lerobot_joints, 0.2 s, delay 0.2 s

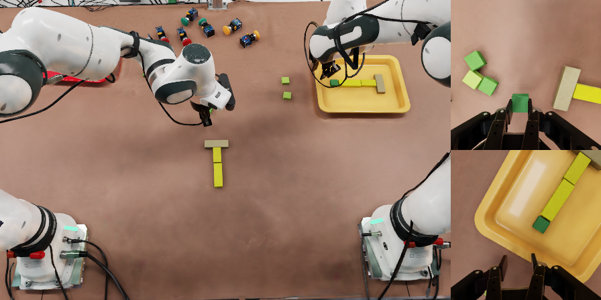R joints 21 22 -5 -122 3 146 73, 555 -366 64, 2 -2 -100, -85 -52 0, 44. L joints -30 30 -23 -115 23 143 9, 376 56 44, 1 0 -100, -97 -23 -1, 27. Camera -179 -14 1016, 41 0 -91, -2 -100 -1
{"right_j1.pos": 20.9, "right_j2.pos": 21.8, "right_j3.pos": -5.1, "right_j4.pos": -122.5, "right_j5.pos": 2.7, "right_j6.pos": 146.4, "right_j7.pos": 73.5, "right_grip.pos": 50, "left_j1.pos": -29.5, "left_j2.pos": 30.1, "left_j3.pos": -23.1, "left_j4.pos": -115.5, "left_j5.pos": 22.7, "left_j6.pos": 142.7, "left_j7.pos": 9.3, "left_grip.pos": 31}

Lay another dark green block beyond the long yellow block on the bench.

{"right_j1.pos": 18.8, "right_j2.pos": 22.2, "right_j3.pos": -0.1, "right_j4.pos": -118.8, "right_j5.pos": 1.1, "right_j6.pos": 142.0, "right_j7.pos": 54.9, "right_grip.pos": 51, "left_j1.pos": -35.6, "left_j2.pos": 24.1, "left_j3.pos": -21.9, "left_j4.pos": -123.2, "left_j5.pos": 18.3, "left_j6.pos": 144.5, "left_j7.pos": -15.0, "left_grip.pos": 0}
